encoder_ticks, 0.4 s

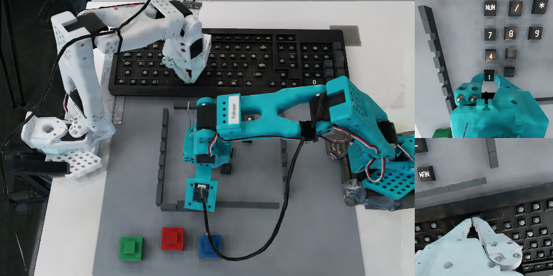R joints -42 13 16 61 129, -147 -92 24, 0 0 -100, -15 -99 0, 0. L joints 3 40 -29 76 -4, 15 -44 24, -2 -2 -100, 5 100 -2, 14. Camera 228 -9 582, -42 -5 -91, -8 100 -1
1568,2196,2227,2748,3514,0,2085,2506,1722,2913,1999,14

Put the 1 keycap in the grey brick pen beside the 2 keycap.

1568,2196,2227,2748,3514,0,2084,2489,1773,2882,1999,29
